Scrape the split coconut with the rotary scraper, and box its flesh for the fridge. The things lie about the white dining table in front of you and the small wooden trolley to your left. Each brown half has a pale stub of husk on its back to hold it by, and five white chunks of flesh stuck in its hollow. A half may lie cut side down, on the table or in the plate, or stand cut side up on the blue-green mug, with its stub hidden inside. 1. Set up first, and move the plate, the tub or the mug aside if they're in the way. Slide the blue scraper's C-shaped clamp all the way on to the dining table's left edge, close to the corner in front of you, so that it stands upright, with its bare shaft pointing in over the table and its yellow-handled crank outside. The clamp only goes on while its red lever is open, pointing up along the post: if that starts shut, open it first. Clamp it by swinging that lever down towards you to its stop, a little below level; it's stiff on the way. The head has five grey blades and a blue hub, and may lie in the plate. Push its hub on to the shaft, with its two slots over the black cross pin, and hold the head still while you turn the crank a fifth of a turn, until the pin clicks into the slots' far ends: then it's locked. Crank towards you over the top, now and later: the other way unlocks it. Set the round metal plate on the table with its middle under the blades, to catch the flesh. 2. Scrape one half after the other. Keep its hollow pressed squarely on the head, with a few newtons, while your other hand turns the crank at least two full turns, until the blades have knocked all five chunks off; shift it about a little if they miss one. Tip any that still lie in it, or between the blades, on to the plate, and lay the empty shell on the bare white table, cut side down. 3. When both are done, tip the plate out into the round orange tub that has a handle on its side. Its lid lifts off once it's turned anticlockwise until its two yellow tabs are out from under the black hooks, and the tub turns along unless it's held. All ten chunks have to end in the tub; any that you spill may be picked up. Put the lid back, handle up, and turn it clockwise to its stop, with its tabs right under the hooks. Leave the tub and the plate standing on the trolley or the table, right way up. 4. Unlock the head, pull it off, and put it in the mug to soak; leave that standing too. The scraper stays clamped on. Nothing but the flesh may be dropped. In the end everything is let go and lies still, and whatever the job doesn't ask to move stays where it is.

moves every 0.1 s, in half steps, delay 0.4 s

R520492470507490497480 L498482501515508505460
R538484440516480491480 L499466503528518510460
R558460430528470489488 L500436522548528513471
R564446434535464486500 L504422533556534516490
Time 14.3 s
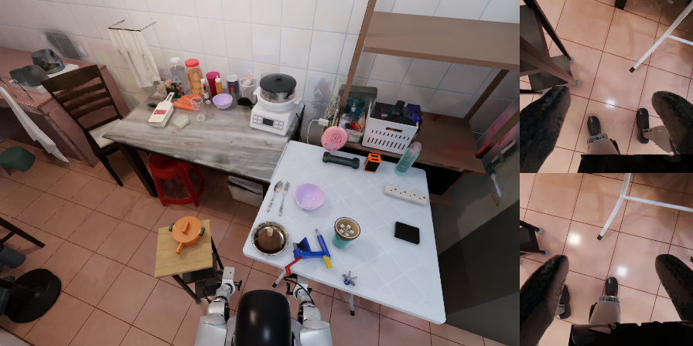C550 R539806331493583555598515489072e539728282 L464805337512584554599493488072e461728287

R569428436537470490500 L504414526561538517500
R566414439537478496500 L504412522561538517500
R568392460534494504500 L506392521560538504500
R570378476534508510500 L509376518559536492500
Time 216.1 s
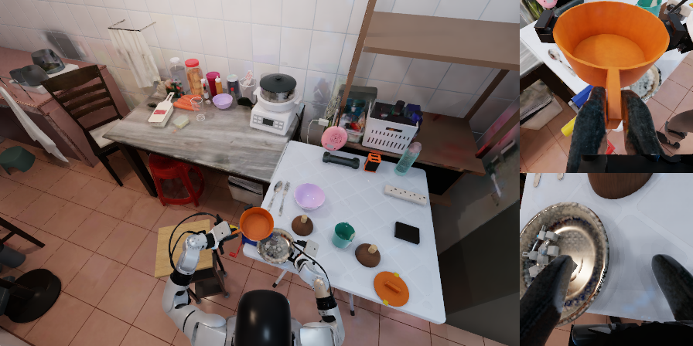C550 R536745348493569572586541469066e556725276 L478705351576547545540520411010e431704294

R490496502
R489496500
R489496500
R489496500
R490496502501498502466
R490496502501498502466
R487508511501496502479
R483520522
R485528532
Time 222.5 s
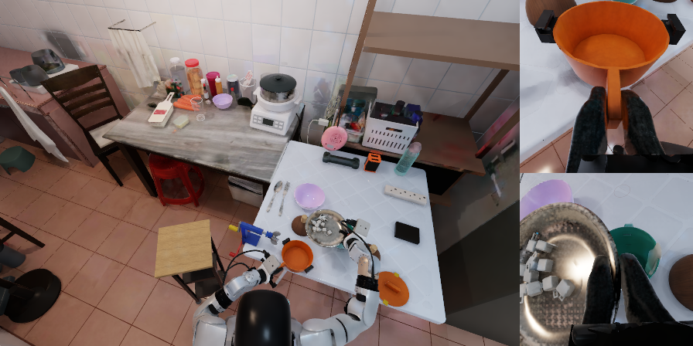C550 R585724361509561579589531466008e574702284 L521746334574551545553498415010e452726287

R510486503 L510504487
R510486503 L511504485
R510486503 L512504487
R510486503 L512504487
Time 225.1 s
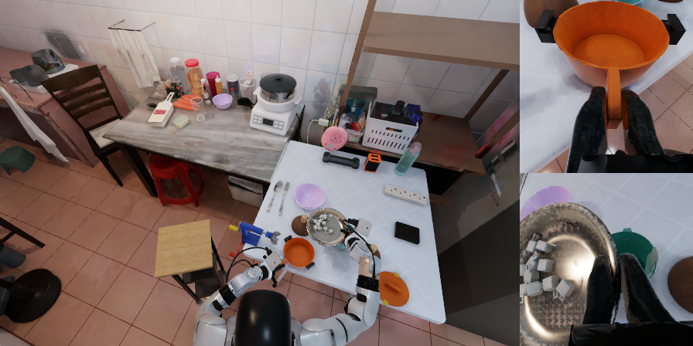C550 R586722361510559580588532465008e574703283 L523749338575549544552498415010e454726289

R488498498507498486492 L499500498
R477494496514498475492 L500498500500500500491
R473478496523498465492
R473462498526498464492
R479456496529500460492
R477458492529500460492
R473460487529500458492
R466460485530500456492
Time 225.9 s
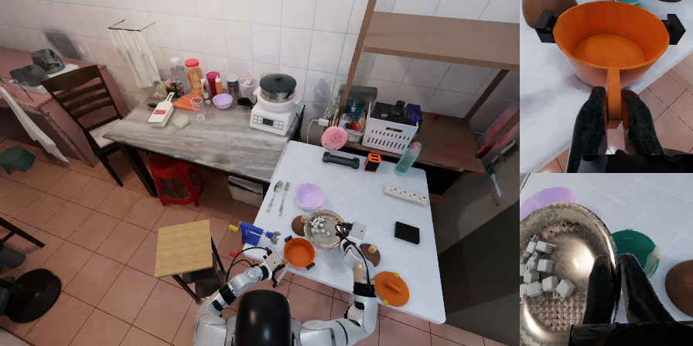C550 R582722359516552584592522468008e574706279 L523749337575549544551498414010e454726289

R461462483530500456492
R460464480531500453493
R456470477531500453492
R453472474531500453492
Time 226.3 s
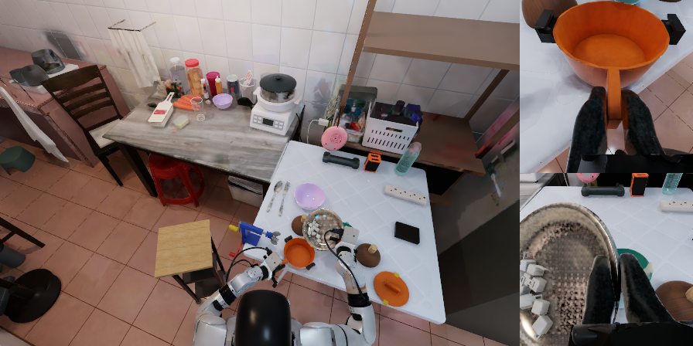C550 R579715357526533591596505471008e573710273 L523749337575549544551498414010e454726289

R448476473532500455493
R447480469531500453493
R444482468531500453493
R441478465531500453493
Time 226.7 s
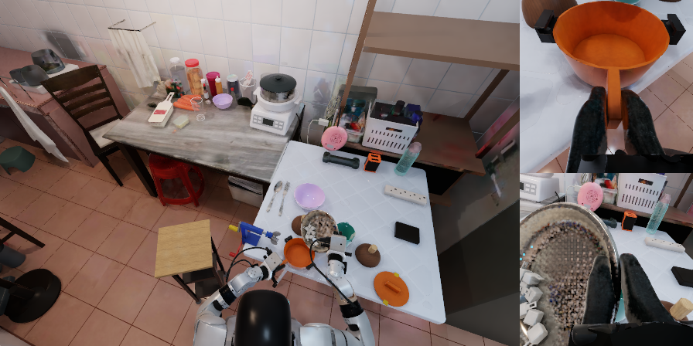C550 R572710354531510595594484471008e572713268 L523749337575549544551498414010e454726289

R438480464530500456493
R435482461530498456493
R435490461529498454492
R434496459529500454493
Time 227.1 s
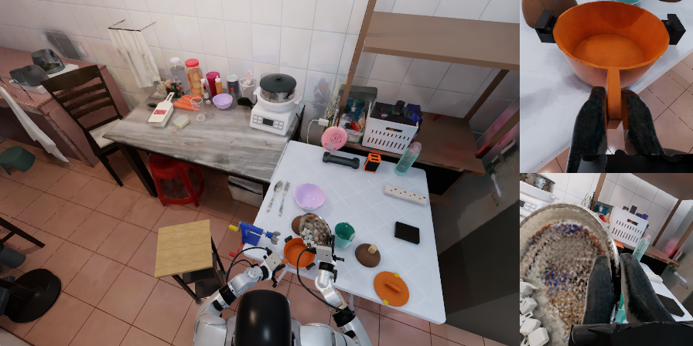C550 R564707349531485594587464466008e570715265 L523748337575549544551498414010e454726289

R437504461528500457492
R437506461527500459493
R455506473519498471493
R469506482510498483493
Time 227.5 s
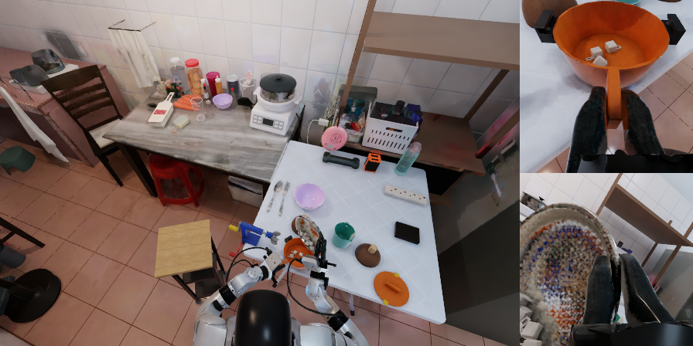C550 R555703343523461589576449459008e569717263 L523748337575549544551498414010e454726289

R517494506495500509493
R553484526483500528493
R594478531472506550493
R612480527468510560493
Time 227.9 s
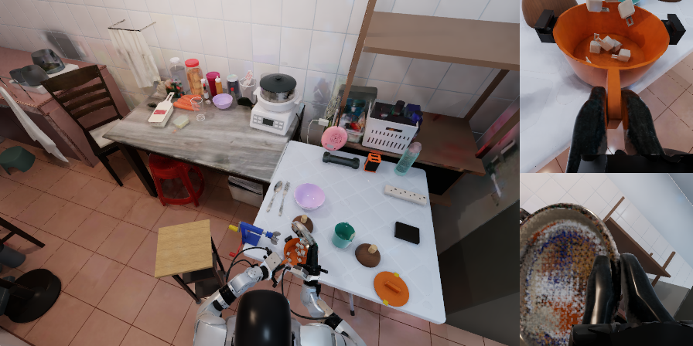C550 R546704338512446583563440451008e568717263 L523748337575549544551498414010e454726289

R611496488466524567493
R603510455468534566493
R587534433468536566493
R581546427470536566493
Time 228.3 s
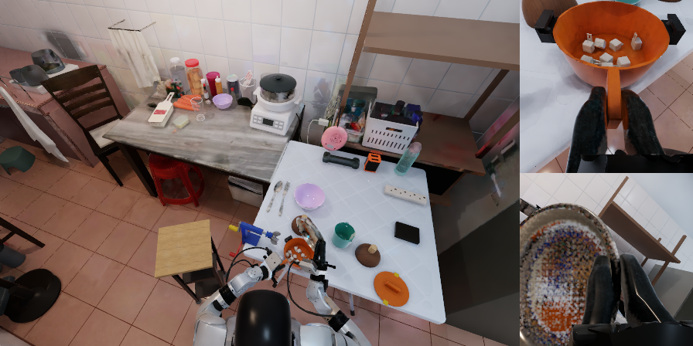C550 R559701343525462589575449458008e570714261 L523748337575549544551498414010e454726289

R576564436472528569493
R571576446473522573493
R565590459476514576493
R564600466477512578493
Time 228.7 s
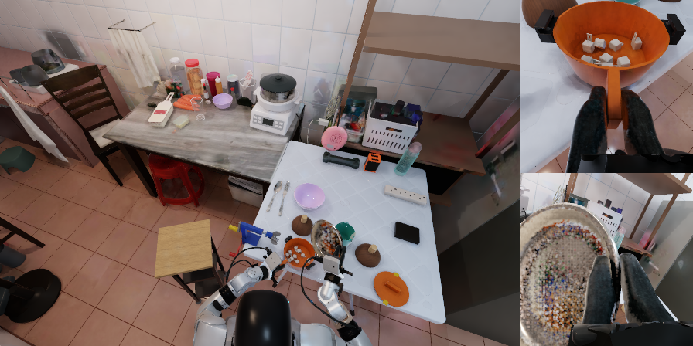C550 R574705335549491587582469451008e571712255 L523748337575549544551498414010e454726289

R562608471478508580493
R561610474479506582493
R556614473480506579493
R554614474480504575493
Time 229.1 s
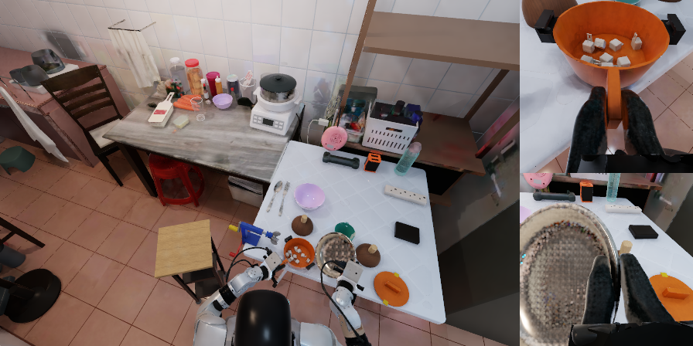C550 R586720326552532579583501444008e569711247 L523748337575549544551498414010e454726289

R539602478484504556493
R526592479488504539493
R507580480491502521493
R504566483493502509493
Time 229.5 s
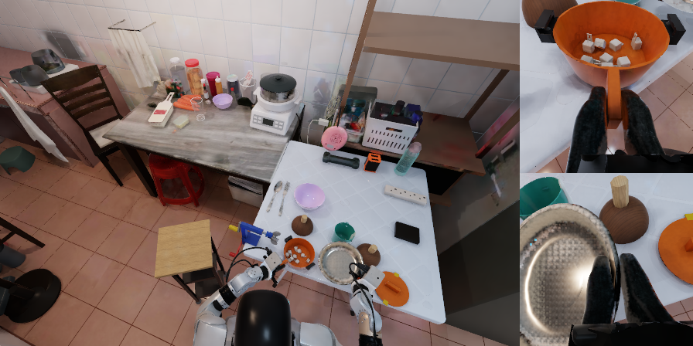C550 R595737324532560574575532442008e570709247 L523748337575549544551498414010e454726289

R502556484493502503493
R502546488
R500532489
R499522487
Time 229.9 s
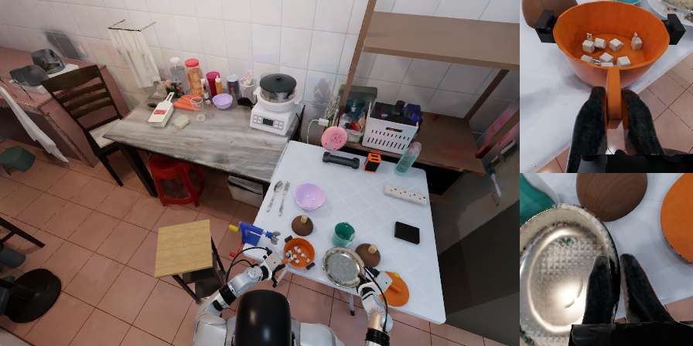C550 R598748323522567571568542440008e572709250 L523748337575549544551498414010e454726289

R499516487
R499516487
R499516487
R499516487
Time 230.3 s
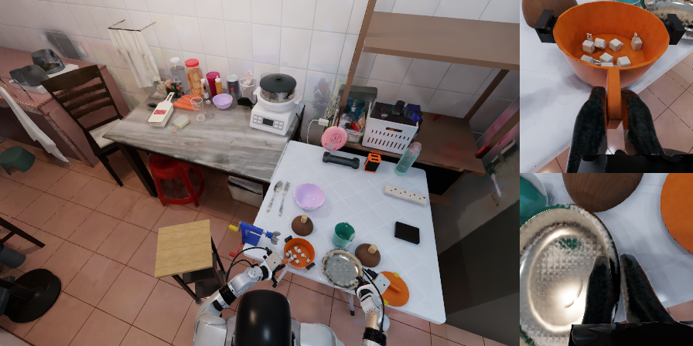C550 R598752323522567571567542439008e571711251 L523748337575549544551498414010e454726289

R499516487
R499516487
R499516487
R499514487
R499514487
R499514487
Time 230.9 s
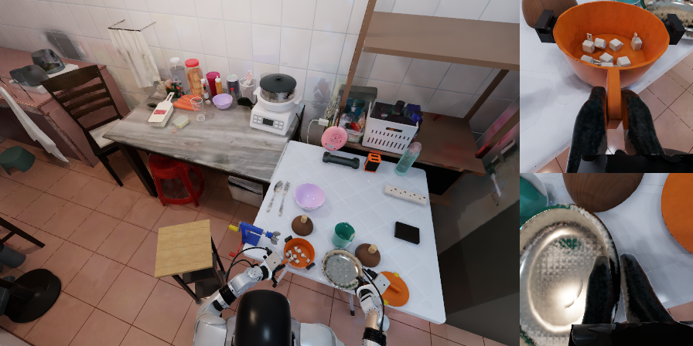C550 R598753323522567571567543439008e571711251 L523748337575549544551498414010e454726289

R499512487
R500512489
R498512490
R499512487
R499512487
R500512489
R498512490
R500512489
R500506494498500501523
R500500500500500500523
R499496503502500499517
R500494504
R496474484
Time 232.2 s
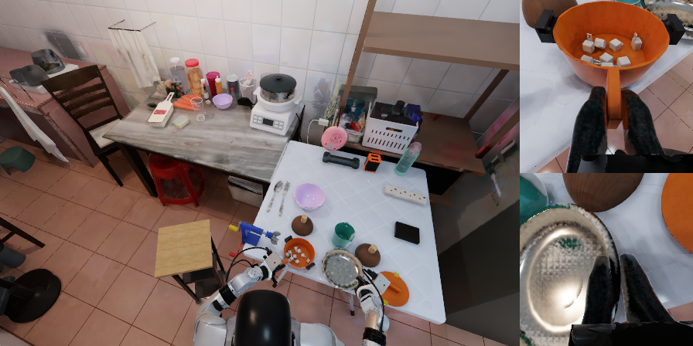C550 R598753322522567571567542439011e571711251 L523748337575549544551498414010e454726289

R492452464
R519440456498498484500
R551434465497494467500
R580456468494494453500
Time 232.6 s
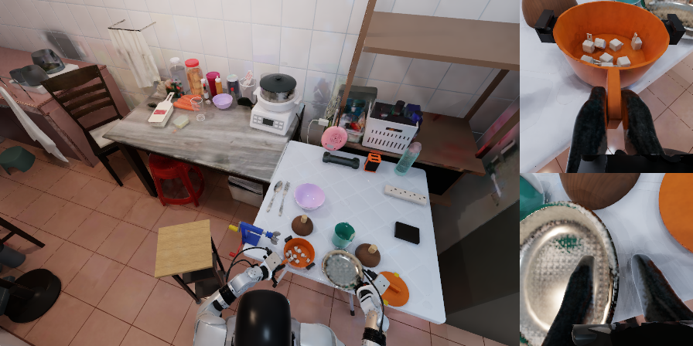C550 R598753322523568570567541439029e571711250 L523748337575549544551498414010e454726289

R594476467492496447500
R602496464491498445500
R602506459487498445500
R568508471490498463500
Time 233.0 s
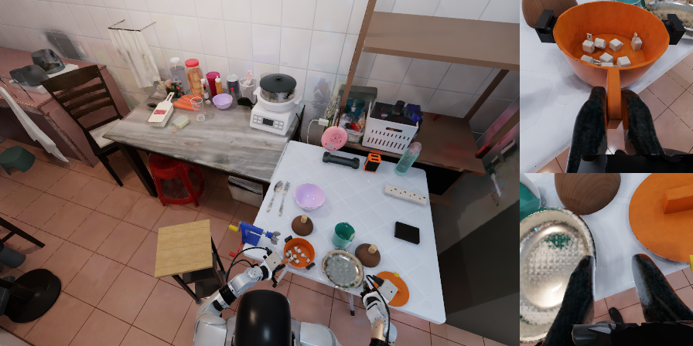C550 R603746313529567568572531438029e571706244 L523748337575549544551498414010e454726289

R535502484494498481500
R509496496500498494500
R504496500
R504496499
